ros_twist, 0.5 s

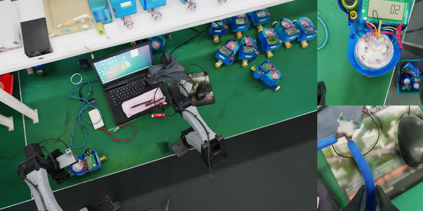R 209 -426 112, 34 -52 -79, -84 -55 0, 11. L 244 253 171, -4 -25 -97, -99 10 1, 97. Camera -89 -34 1274, 27 -20 -94, -60 -80 0

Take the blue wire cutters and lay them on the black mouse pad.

right_twist: {linear: {x: -0.020, y: -0.036, z: -0.137}, angular: {x: 0.00, y: 0.00, z: -0.18}}
right_gripper: {position: 0.000}
left_twist: {linear: {x: 0.001, y: 0.000, z: 0.000}, angular: {x: 0.00, y: 0.00, z: 0.00}}
left_gripper: {position: 0.098}
